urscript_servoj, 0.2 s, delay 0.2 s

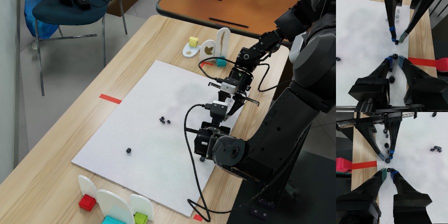R joints 23 41 -71 73 15 31 7, 210 -45 40, 11 74 -67, 99 -15 0, 7. L joints -25 -31 75 65 -15 -30 -8, 211 -2 24, 7 -77 -64, -100 -9 1, 14. Camera 58 711 870, 28 -63 -73, -91 -40 0
servoj([0.4050, 0.7183, -1.2426, 1.2802, 0.2652, 0.5466, 0.1180]) # right
rq_move(236) # right
servoj([-0.4415, -0.5394, 1.3011, 1.1352, -0.2577, -0.5299, -0.1325]) # left
rq_move(218) # left

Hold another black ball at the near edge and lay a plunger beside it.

servoj([0.4053, 0.6307, -1.2620, 1.1789, 0.2327, 0.5272, 0.1482]) # right
rq_move(244) # right
servoj([-0.4408, -0.5152, 1.3100, 1.0867, -0.2408, -0.5246, -0.1625]) # left
rq_move(226) # left
